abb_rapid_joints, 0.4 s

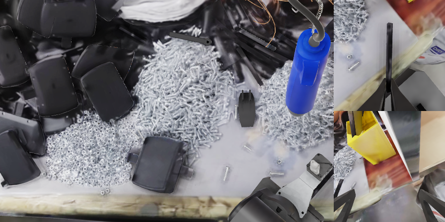R joints -8 -7 -10 -114 -8 -17 70, 441 -238 65, 77 0 -63, -33 -86 -39, 99. L joints 47 -10 -64 89 47 23 -74, 464 -64 44, 28 -35 -89, -66 -74 8, 7. Camera 306 11 1139, 27 11 -96, 3 -99 -10
T_ROB_R: MoveAbsJ [-7.6,-7.2,-9.6,-114.3,-7.6,-16.8,69.9], vmax, fine, tool0;
T_ROB_R: g_MoveTo 99.2;
T_ROB_L: MoveAbsJ [47.3,-10.3,-63.8,88.9,47.2,23.1,-74.1], vmax, fine, tool0;
T_ROB_L: g_MoveTo 6.9;

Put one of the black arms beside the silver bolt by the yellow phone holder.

T_ROB_R: MoveAbsJ [-7.3,-7.2,-9.7,-114.3,-7.9,-16.7,69.6], vmax, fine, tool0;
T_ROB_L: MoveAbsJ [50.0,-6.7,-69.0,83.7,47.3,23.4,-73.6], vmax, fine, tool0;
T_ROB_L: g_MoveTo 0.0;
